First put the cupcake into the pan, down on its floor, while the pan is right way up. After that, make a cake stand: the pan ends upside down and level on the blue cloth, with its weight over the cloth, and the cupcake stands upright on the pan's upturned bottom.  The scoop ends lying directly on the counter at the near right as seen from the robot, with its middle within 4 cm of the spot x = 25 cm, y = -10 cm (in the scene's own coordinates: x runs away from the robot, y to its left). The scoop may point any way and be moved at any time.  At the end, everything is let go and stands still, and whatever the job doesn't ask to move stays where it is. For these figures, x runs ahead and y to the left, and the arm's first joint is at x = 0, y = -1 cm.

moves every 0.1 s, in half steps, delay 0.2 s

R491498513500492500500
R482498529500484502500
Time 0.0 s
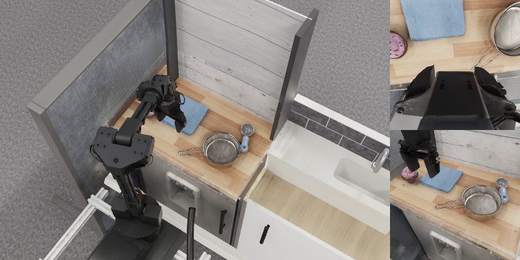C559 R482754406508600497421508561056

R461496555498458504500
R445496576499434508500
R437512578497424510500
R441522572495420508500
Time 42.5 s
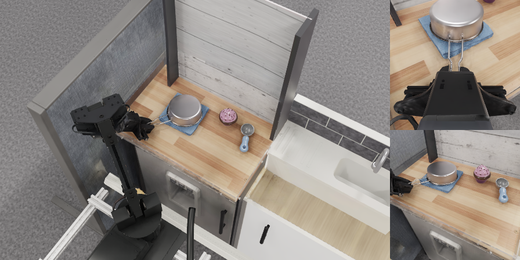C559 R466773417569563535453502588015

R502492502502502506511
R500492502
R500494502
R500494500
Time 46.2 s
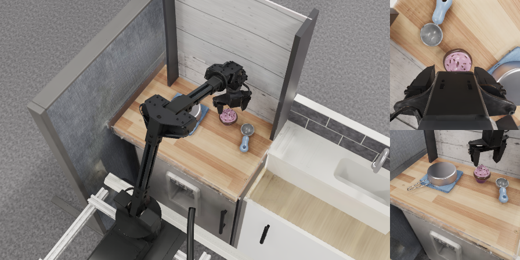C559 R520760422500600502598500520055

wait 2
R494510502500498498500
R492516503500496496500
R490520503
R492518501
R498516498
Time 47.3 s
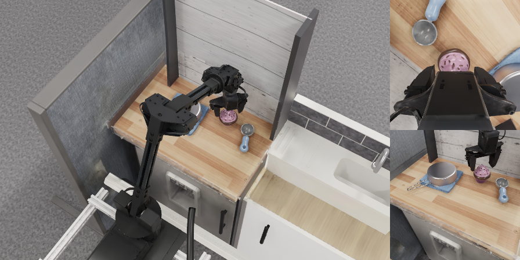C559 R518765423501600502598499521055

R500510498
R500506496
hold
hold
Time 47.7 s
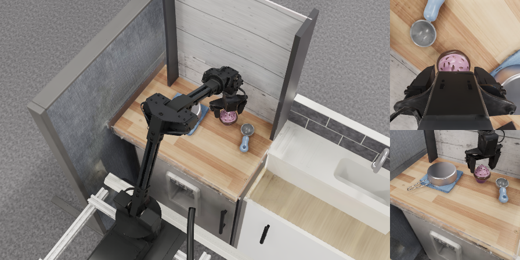C559 R518767423500600502598499521055

hold
hold
hold
hold
R506508498
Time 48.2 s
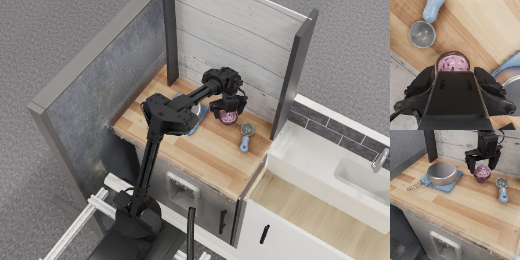C559 R518767423501600501598499521055

R510512497
R510512497
R506512496
R504516498
R504516498
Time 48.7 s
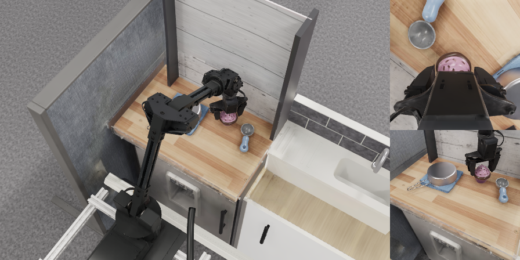C559 R519769423501600502598499521055

R502514496
R502512496
R504510498
R504508498
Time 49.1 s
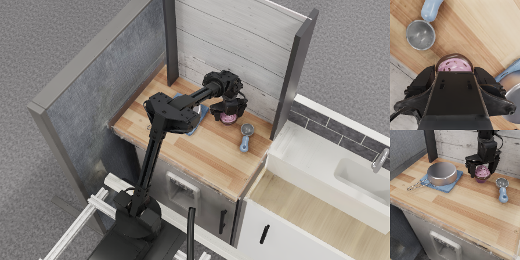C559 R519771423501600502598499521055

R504504496
R504502498
R504502498
R504500496
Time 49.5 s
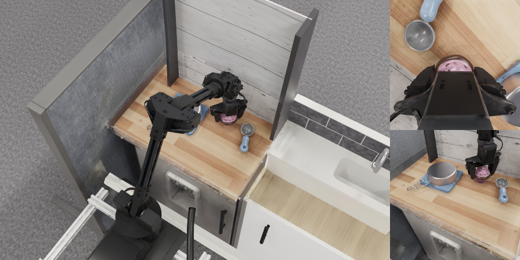C559 R519772423501600502598499521055

R504502498
hold
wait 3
R500500500502500500485
R500500500502500500485
